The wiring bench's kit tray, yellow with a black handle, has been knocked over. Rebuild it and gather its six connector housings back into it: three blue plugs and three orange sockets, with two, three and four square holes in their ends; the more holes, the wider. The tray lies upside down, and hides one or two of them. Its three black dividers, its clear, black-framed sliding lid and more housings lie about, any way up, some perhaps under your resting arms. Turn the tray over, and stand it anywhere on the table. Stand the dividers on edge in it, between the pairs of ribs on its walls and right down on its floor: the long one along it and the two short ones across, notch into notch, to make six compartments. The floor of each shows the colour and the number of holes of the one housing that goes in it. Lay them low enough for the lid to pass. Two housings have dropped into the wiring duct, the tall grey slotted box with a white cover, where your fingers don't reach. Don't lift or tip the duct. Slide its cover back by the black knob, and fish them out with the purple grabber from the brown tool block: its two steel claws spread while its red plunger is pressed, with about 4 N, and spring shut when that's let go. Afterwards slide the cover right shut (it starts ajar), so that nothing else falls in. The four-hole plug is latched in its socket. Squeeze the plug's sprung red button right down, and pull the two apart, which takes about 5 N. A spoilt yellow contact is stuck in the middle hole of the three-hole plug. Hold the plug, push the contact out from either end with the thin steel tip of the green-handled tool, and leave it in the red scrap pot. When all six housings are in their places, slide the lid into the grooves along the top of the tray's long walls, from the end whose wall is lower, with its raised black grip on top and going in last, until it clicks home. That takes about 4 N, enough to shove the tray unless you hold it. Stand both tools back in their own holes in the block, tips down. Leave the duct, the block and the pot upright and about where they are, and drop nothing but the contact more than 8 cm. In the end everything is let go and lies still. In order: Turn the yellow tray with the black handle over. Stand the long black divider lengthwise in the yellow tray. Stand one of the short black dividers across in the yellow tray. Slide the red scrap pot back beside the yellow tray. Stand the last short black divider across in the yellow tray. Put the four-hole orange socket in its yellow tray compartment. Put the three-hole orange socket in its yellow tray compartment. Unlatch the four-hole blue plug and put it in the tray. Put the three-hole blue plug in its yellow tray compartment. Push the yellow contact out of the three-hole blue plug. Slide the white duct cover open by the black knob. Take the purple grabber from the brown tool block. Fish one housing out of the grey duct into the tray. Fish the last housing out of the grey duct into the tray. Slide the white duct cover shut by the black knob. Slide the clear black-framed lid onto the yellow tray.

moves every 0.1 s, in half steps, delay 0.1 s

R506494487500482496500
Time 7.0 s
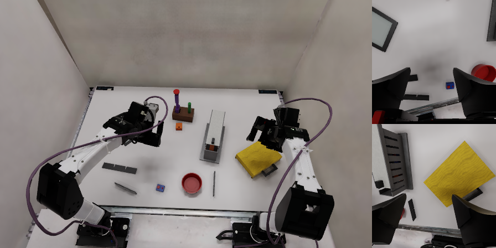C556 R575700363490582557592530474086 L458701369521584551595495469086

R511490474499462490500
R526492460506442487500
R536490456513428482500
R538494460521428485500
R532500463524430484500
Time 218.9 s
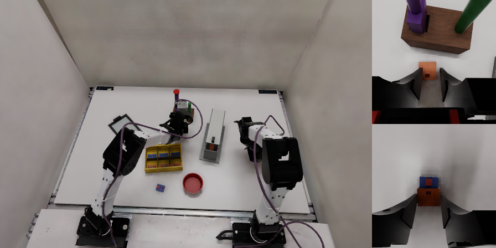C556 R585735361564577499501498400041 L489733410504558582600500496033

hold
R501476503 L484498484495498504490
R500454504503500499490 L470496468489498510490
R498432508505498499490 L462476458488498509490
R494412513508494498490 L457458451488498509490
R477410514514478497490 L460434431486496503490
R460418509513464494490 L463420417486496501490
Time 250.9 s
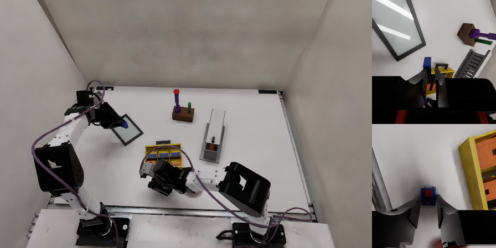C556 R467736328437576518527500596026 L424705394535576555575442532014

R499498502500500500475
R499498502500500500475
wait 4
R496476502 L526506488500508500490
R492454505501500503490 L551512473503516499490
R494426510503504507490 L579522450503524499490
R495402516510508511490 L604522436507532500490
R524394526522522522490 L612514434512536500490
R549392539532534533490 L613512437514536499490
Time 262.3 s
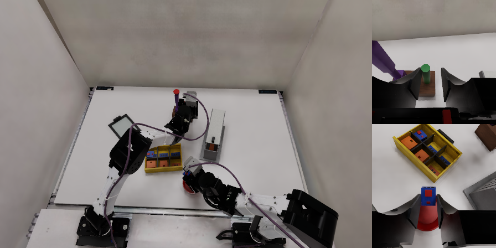C556 R499716335438539568569487571026 L504710426520512597598498480038

L494560506489502510500
L495556504490502508500
L495556504490502508500
L495556504490502508500
L495552504490502508500
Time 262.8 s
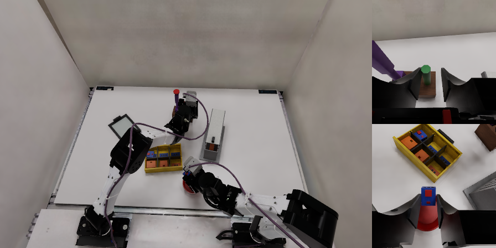C556 R499716335438539568569487571026 L504711427520513597598498480038

L495538501491500507500
L497514501
L502494501
L503486502
L503488499
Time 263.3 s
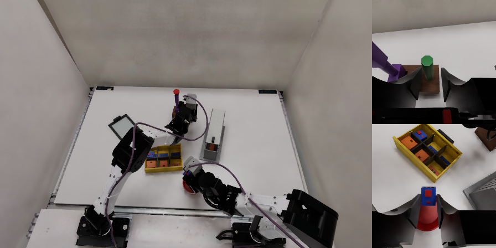C556 R499716335438539568569487571026 L503718427520518596598501480038

L501494498
L501494498
L501494498
L501496498
L501496498
L501496498
L501496498
L501496498
L501496498
L501496498
L500496500
L500496500
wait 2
L500496500500500500462
L500496500500500500462
L500496500500500500475
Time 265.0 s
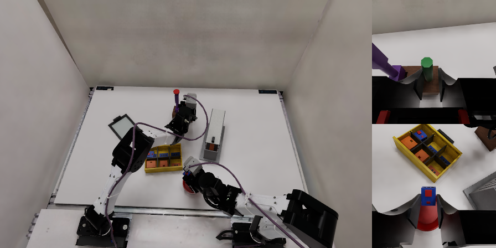C556 R499716335438539568569487571026 L503718427520518596598501479021

L498498499500500500486
L498496499500500500486
L498498499500500500486
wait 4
L498478499503500499490
L498458499504500498490
L497440498508500495490
L497428498509500493490
L497426498509500493490
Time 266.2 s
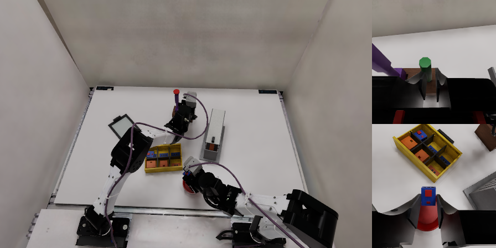C556 R499716335438539568569487571026 L504713427521516596598500479015

L497434498508500495490
L497458498505500496490
L497480498
hold
L498506499
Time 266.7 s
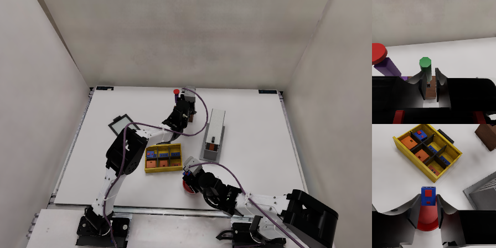C556 R499716335438539568569487571026 L504702427521511597598497479015

L498506499
L498506499
L498506499
L498506499
L498506499
L498506499
L498504499
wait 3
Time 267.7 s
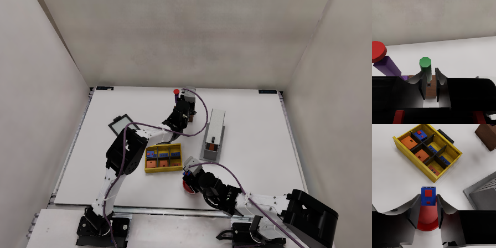C556 R499716335438539568569487571026 L503703427521512597598498479015

hold
R500502500496500495490 L497498475495504485490
R500502500492502490490 L491498448490510470490
R500502500492502490490 L480496409482516456490
R502502501495502492490 L476478388480518444490
R505508496496502495490 L475476375474518438490
R507510497 L475476375471518436490
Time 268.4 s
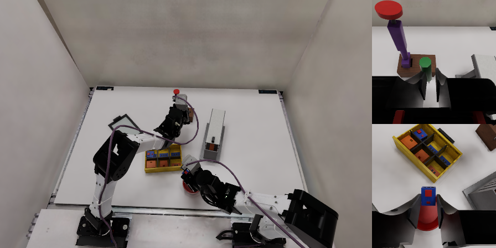C556 R498715336439543567569486571026 L497707411528521594595483476015

R504506498 L474480377468516437490
R503502499 L472490376463514438490
L470498372459512440490
L469506369453512442490
L468514367449510446490
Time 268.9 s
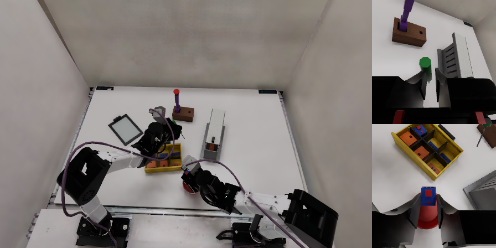C556 R499716335440544567569486571026 L488703385542527586582447477015

L466518367444508450490
L467518377448506455490
L466518386449504460490
L482522414462502470490
L499526436472502481490
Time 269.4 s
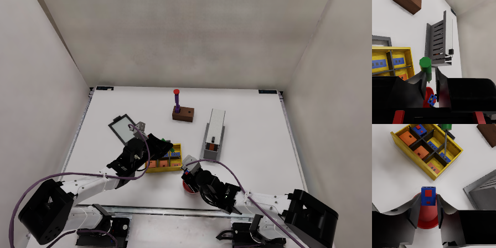C556 R499716335440544567569486571026 L480701361554533577561422490016

L520536456480502490490
L530544462485504498490
L527536474488504500490
L514526492492500502490
L506518506495496501490
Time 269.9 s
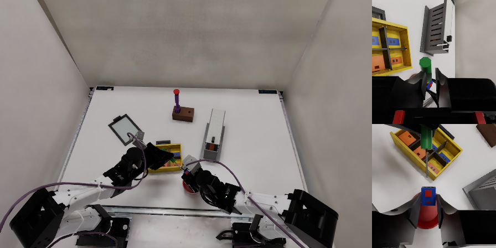C556 R499716335441544567569486571026 L482704352559536572556417495016

L505518508
L505518508
L506518506
L506512506
L505500503
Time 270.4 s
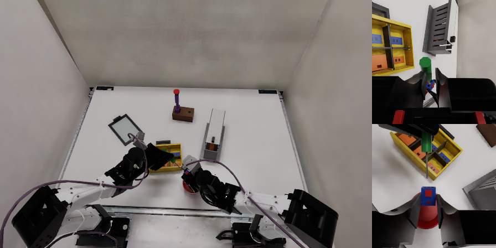C556 R499716335441544567569486571026 L481707352557539572557418499016

L505492503
L505490503
L503492502
L503494502
L502496501
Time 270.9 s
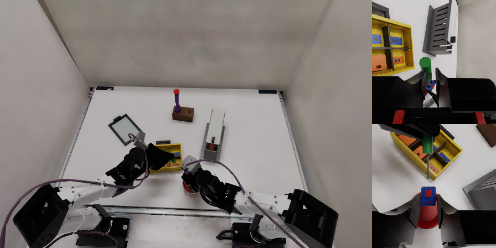C556 R499716335441544567569486571026 L482707352557538572557418498016

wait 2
L505498499
L510500495
L512504491
L512506491
L509504493
L504504498
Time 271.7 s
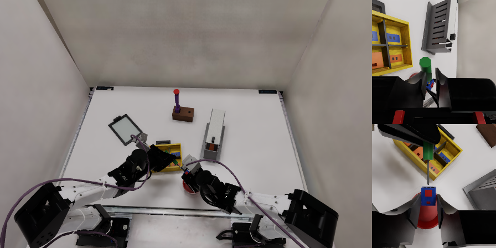C556 R499716335441544567569486571026 L484707351558538572557418498016

L500504500
L497506501
L496506500
L497506498
L497506498
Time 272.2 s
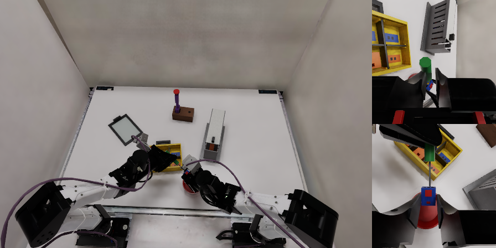C556 R499716335441544567569486571026 L485707351558537573556417498016

L497506498
L497506498
L497506498
L497506498
L497506498
L497506498
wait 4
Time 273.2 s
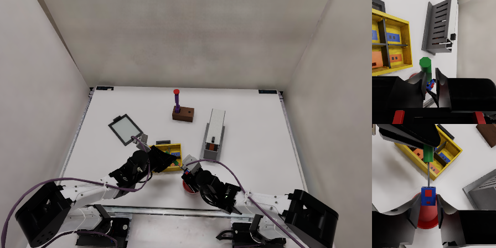C556 R499716335441544567569486571026 L484708350558538572557418498016

L501500498
L503500499
L504502498
L504502498
L509504493
L510508492
L509508493
L508508495
L506506494
L506506494
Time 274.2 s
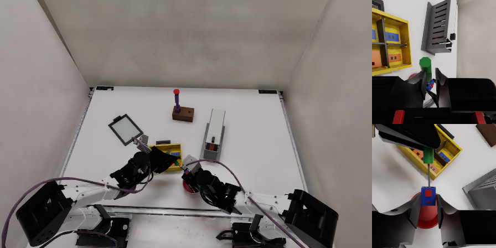C556 R499716335441544567570486570026 L485708350557537573557418498016

L506506494
L506506494
L505506496
R497498498 L505504496
R496496500 L502504497
